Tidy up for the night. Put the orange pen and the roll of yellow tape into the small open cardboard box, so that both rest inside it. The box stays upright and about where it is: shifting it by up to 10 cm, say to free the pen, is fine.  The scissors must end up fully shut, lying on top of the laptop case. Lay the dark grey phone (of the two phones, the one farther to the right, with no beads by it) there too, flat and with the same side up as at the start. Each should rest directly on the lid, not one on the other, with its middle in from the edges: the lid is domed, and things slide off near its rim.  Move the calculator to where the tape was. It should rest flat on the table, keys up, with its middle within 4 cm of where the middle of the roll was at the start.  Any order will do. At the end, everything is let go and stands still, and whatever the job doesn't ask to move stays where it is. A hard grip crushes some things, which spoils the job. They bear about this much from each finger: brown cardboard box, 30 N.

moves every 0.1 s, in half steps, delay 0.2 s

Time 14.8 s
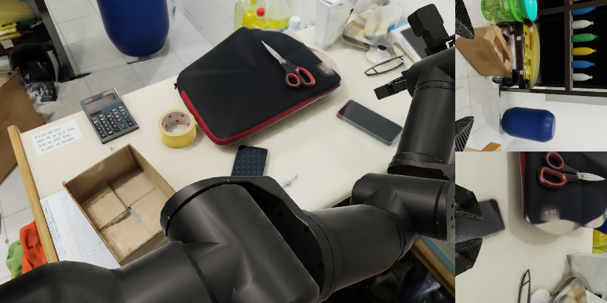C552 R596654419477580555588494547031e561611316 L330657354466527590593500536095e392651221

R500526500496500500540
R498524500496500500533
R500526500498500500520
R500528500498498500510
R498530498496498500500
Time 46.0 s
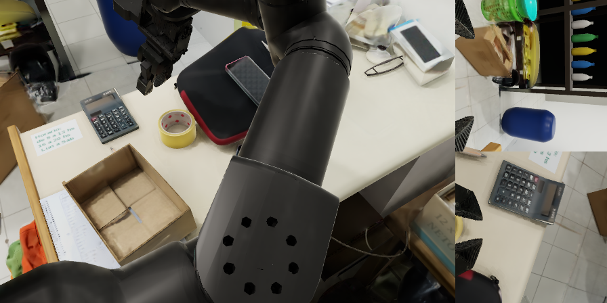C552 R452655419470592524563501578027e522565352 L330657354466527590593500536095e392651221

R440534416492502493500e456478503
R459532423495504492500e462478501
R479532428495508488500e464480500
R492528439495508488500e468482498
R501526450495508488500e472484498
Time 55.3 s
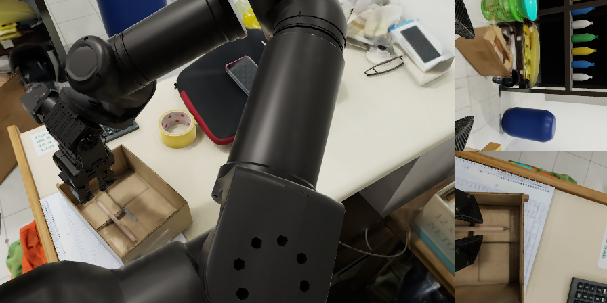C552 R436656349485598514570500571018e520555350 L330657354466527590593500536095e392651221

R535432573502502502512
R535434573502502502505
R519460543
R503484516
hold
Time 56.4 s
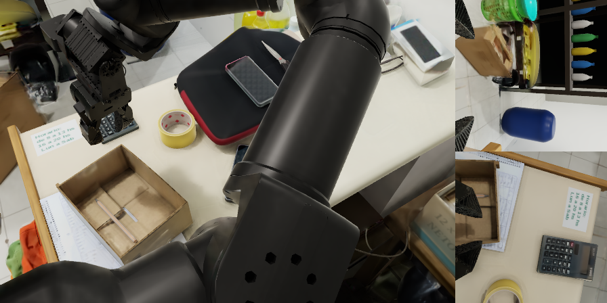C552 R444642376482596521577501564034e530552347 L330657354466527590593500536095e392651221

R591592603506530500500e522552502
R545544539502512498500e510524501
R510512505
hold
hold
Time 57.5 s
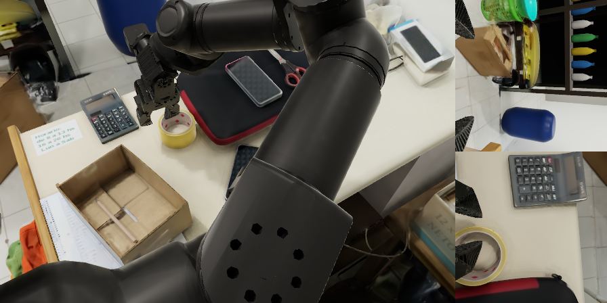C552 R460664403485594532591500543034e535566348 L330657354466527590593500536095e392651221

R500534500
R500532498
R500526500
R502514498498500500467
R502504500500500500467
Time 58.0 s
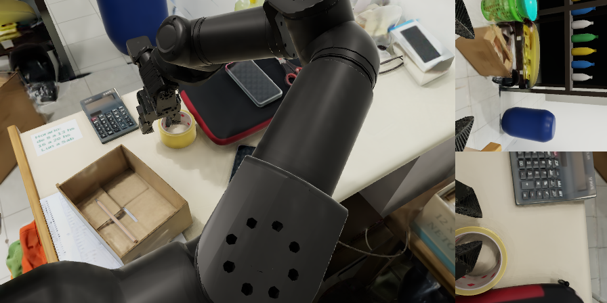C552 R460672404485594531591500543034e533568349 L330657354466527590593500536095e392651221

R500502500500500500476
R500502500500500500491
R500502500500500500491
R500502500500500500491
R500458500
R500416500
R493386508
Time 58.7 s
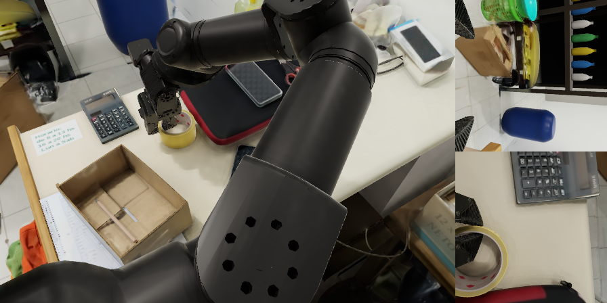C552 R461672403486594531591500543010e533568349 L330657354466527590593500536095e392651221

R491384509
R493386508
R493386510
R495426512
R495468510
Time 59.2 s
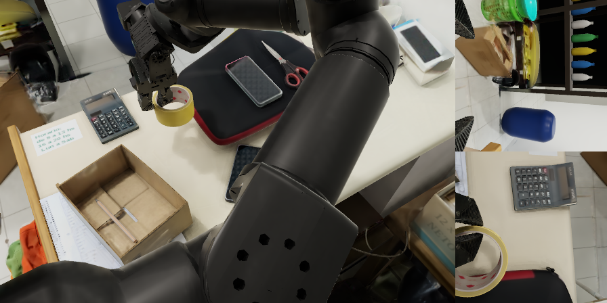C552 R461648402486595530590500543010e536561347 L330657354466527590593500536095e392651221

R502494500
R502496500
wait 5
R489502487500496500491e498500502
R465506449498484500491e496502502
R439508400498468500491e496506504
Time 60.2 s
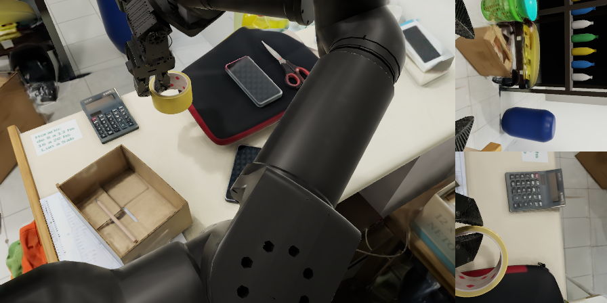C552 R460642403485594531590500543011e537558346 L330657354466527590593500536095e392651221

R424508358498456498491e496510504
R425508332498450500491e496512506
R438504327500448502491e498512504
R457500339500452502491e498510504
R475498372502462502491e498508504
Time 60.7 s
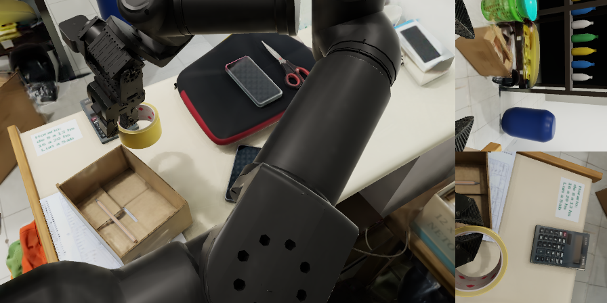C552 R445643372477594524571500570011e536560346 L330657354466527590593500536095e392651221

R487500421502476500491e498506502
R496500468500492500491e498504502
R499500492
hold
hold
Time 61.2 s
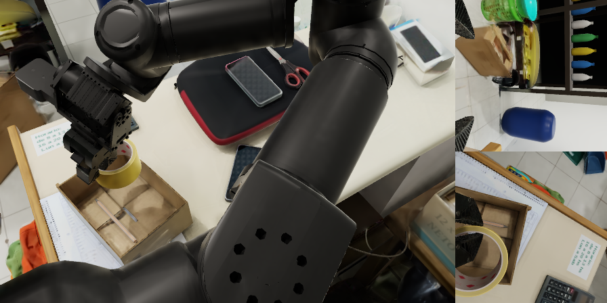C552 R440642350471594518553500585011e536561347 L330657354466527590593500536095e392651221

hold
R498512500
R498524500
R500532498
R500534496
R500534498
R500530496
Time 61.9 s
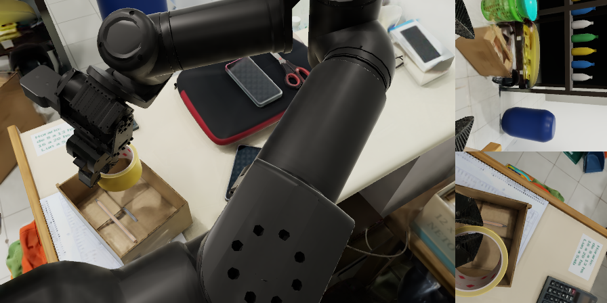C552 R440647350471594519554500584011e536563347 L330657354466527590593500536095e392651221

R500530496
R498532498
R500534496
R500534498
R500532498
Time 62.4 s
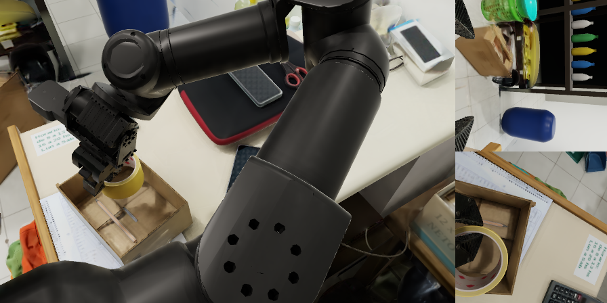C552 R440654350471594519554500584011e535566348 L330657354466527590593500536095e392651221

R500530498
R500530500
R500532500
R500532500
R500534498
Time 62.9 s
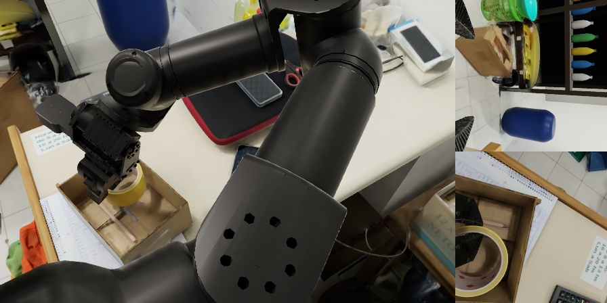C552 R440661350471594519554500584011e534569349 L330657354466527590593500536095e392651221

R500534500
R502530498
R500518500500500500521
R500508500500500500521
R500502500500500500517
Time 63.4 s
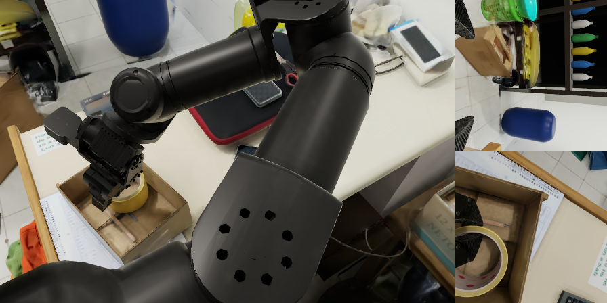C552 R440668351471594519554500584011e532572350 L330657354466527590593500536095e392651221

R500502500500500500507
hold
hold
hold
hold
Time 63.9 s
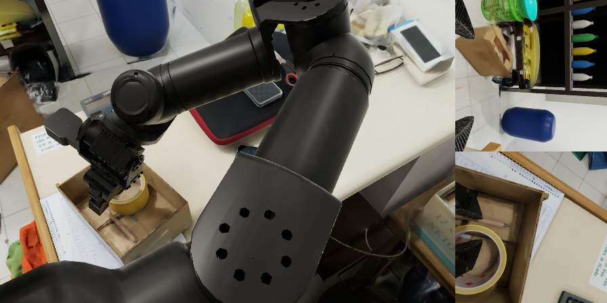C552 R439668351471594519554500584029e532571350 L330657354466527590593500536095e392651221

R500452500
R500402500
R481396537504498502540
R470420564504498502540
R467434576502502502537
R467434574502502502519
R481458545504500502508
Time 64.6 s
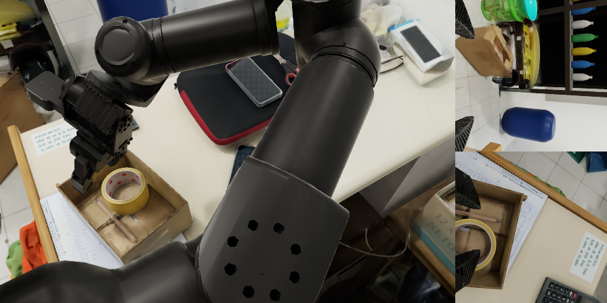C552 R437651357472594517553501585062e532564349 L330657354466527590593500536095e392651221

R491482515
hold
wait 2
R496500506e496500502
R482504525502502504500e488500503
R464510550503504508500e479504507
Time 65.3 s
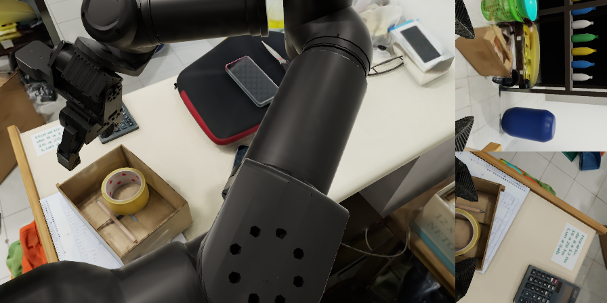C552 R434645364471594519553500585075e528561350 L330657354466527590593500536095e392651221

R453518573505504512500e471510510
R443524594507504515500e463514511
R438526608509504517500e455516513
R436528618511500517500e451520515
R441530624515494515500e445524512
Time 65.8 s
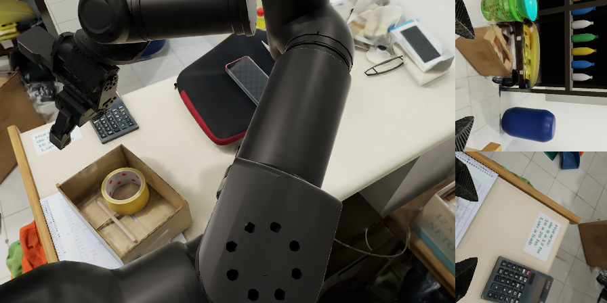C552 R422647382461589524555502584075e522562352 L330657354466527590593500536095e392651221

R446530621517490513500e443528512
R454534611517486509500e441532510
R463536600516480505500e439536506
R474538586516478499500e442536504
R483540571516476495500e444536500
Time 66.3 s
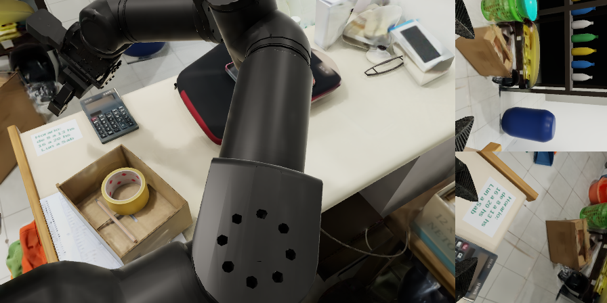C552 R407653412446578531545496589075e509569354 L330657354466527590593500536095e392651221

R490542551513474491500e448536498
R499544538509476489500e452534497
R504538528507478488500e458530495
R509534519507482486500e468526496
R509528511505488490500e476520496
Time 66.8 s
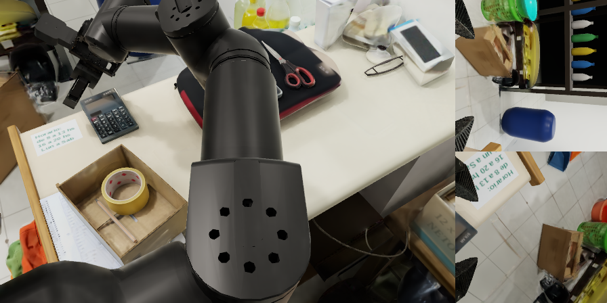C552 R404662427444578527523483596075e496577355 L330657354466527590593500536095e392651221

R502516502500492496500e486512497
R504508502e492506497
hold
hold
hold
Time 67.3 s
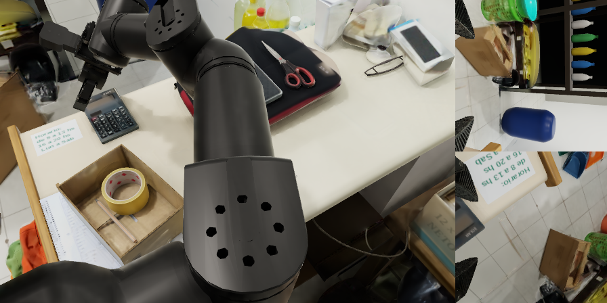C552 R406666429446581525513479597075e492580354 L330657354466527590593500536095e392651221

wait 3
R500512502
R500524502
R500534498
R500534496
R500532498
R500532498
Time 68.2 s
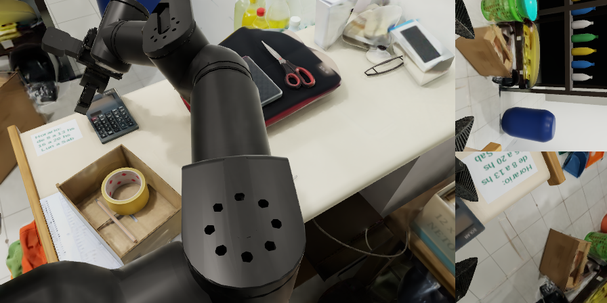C552 R406671430446580525513479597075e490583353 L330657354466527590593500536095e392651221

R500534498
R500532498
R514518497
R524506496
R532500498
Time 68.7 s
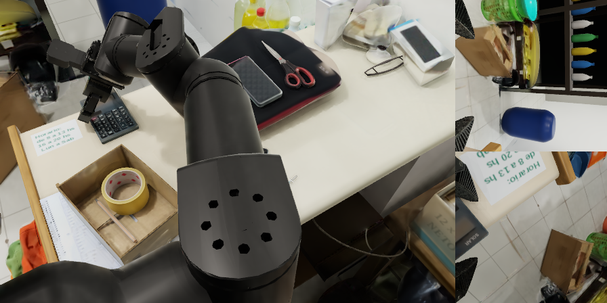C552 R406678429446581525513479597075e488588352 L330657354466527590593500536095e392651221

R534500498
R534500498
R532500500
R528500500
R526500500
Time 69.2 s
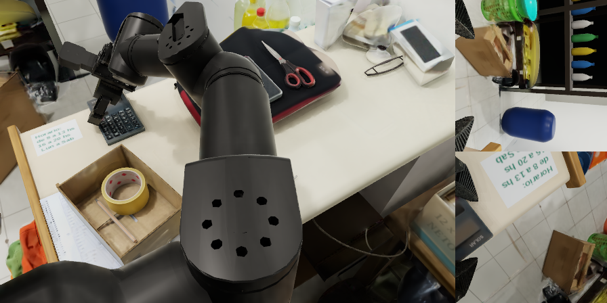C552 R412678428446581524513479597075e496586354 L330657354466527590593500536095e392651221

R524500498
R522500498
R520500497
R518500497
R516500497
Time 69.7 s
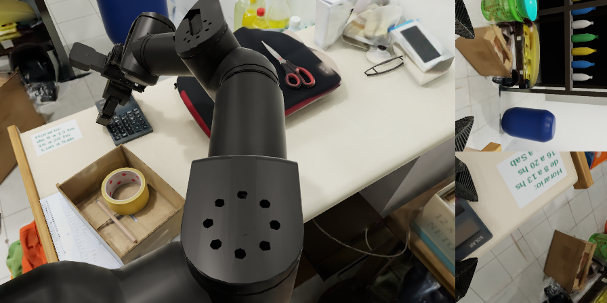C552 R417678428446581524513479597075e501584354 L330657354466527590593500536095e392651221

R514500499
R514500499
R514502499
R512502499
R512502499
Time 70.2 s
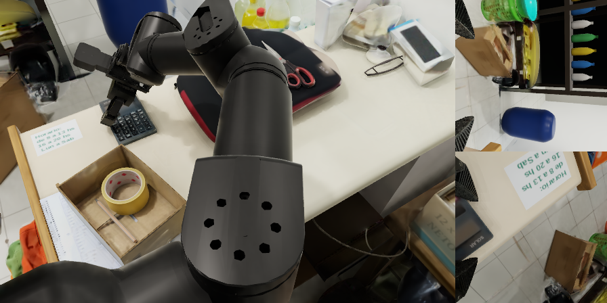C552 R420678427446580524513479597075e505584355 L330657354466527590593500536095e392651221

R512502499
R512502499
R512502497
R512502497
R512502499
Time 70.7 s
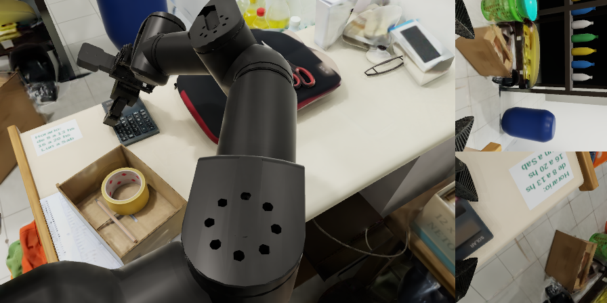C552 R422678427446580525513479597075e507583355 L330657354466527590593500536095e392651221

R512502499
R512502499
R512502499
R510502499
R508502499
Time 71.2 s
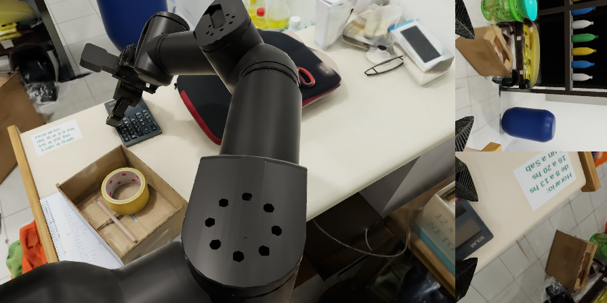C552 R424678426446580525513479597075e509583355 L330657354466527590593500536095e392651221

R506502498
R504502500
R504504500
R504504500
R504502500
R504502500
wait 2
R514502495
R525502492
R529500490
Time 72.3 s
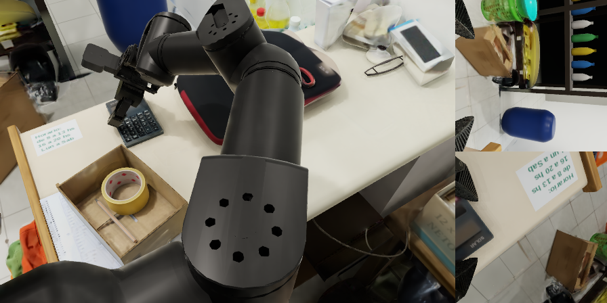C552 R425678426446581525513479597076e510582355 L330657354466527590593500536095e392651221

R527498492
R527498492
R527496492
R521496491
R519496491
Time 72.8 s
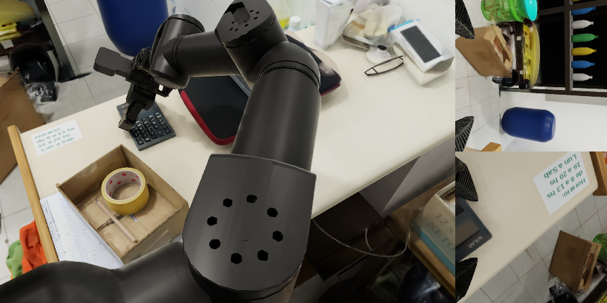C552 R433679424447581524513479597076e517581354 L330657354466527590593500536095e392651221

R519496487
R523496486
R523496486
R523496488
R523496488
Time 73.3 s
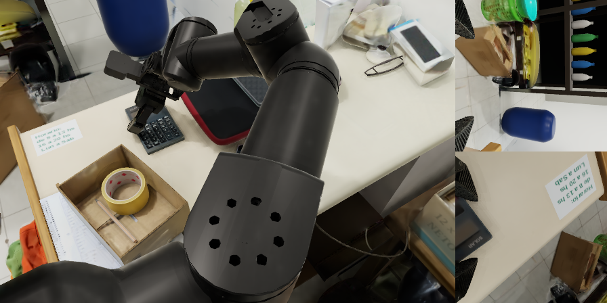C552 R439679421447581525513479597076e524580353 L330657354466527590593500536095e392651221

R515496491
R513496491
R515494485
R521494483
R521496483
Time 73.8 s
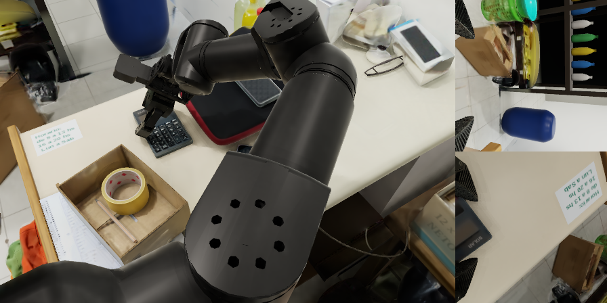C552 R444679418447581525513479597076e530579351 L330657354466527590593500536095e392651221

R521496483
R521496483
R515496489
R498472498
R486446501
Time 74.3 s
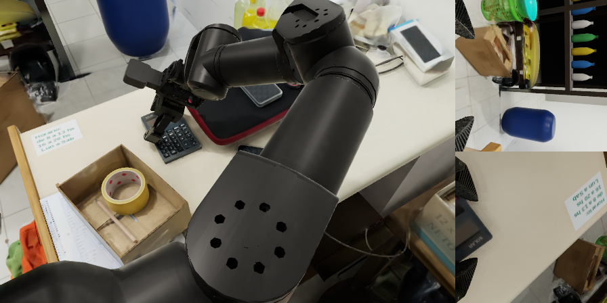C552 R450679413447581524513479597076e536577348 L330657354466527590593500536095e392651221

R482402505
R483372507
R483358509504500504500
R483358507504498504500
R485406507504498504500
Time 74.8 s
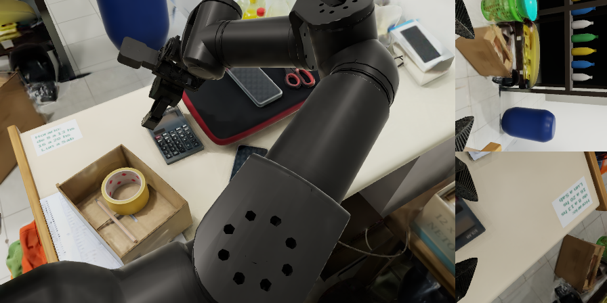C552 R451662413448582524513480597076e540571346 L330657354466527590593500536095e392651221

R487456509504500504500
R492490499
R492492499
R492492499
R492492499
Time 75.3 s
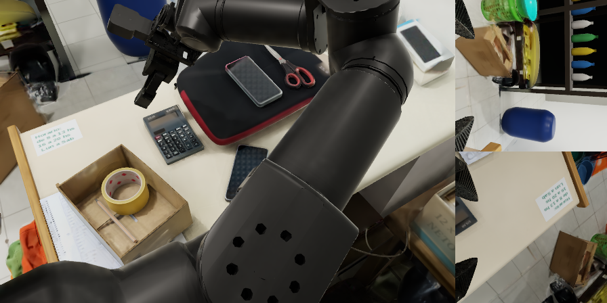C552 R450648414448582524513480597076e542566345 L330657354466527590593500536095e392651221

R494494500
R496494500
R496496500
hold
hold
hold
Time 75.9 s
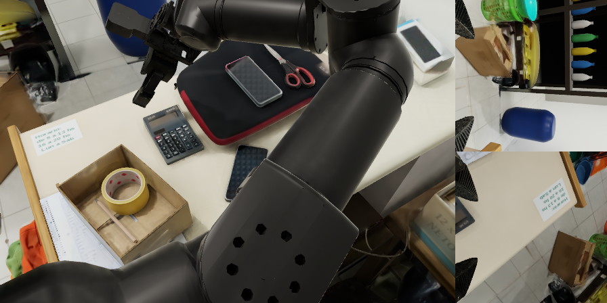C552 R449647413447581524513479597076e542566344 L330657354466527590593500536095e392651221

hold
hold
hold
hold
hold
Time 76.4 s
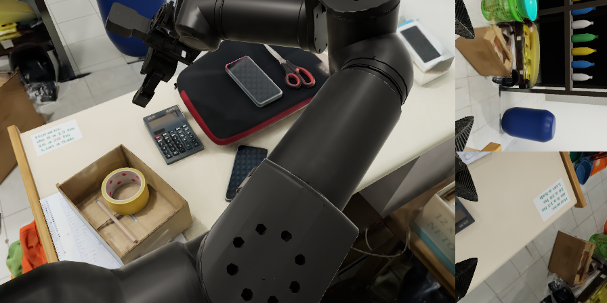C552 R449647413447581524513479597076e542566345 L330657354466527590593500536095e392651221

hold
hold
hold
hold
hold
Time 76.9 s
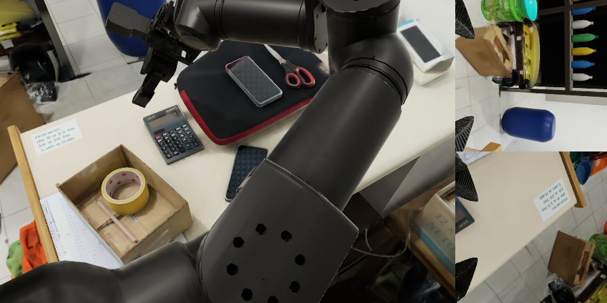C552 R449647413447581524513479597076e542566345 L330657354466527590593500536095e392651221

hold
hold
hold
hold
hold
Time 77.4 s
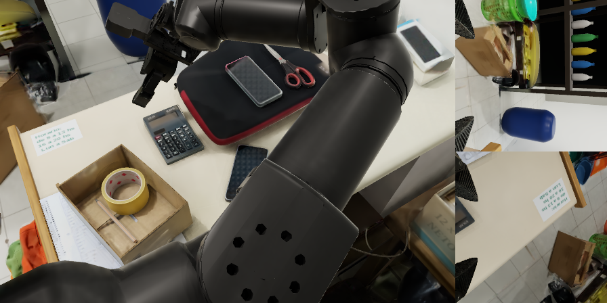C552 R449647413447581524513479597076e542566345 L330657354466527590593500536095e392651221

done
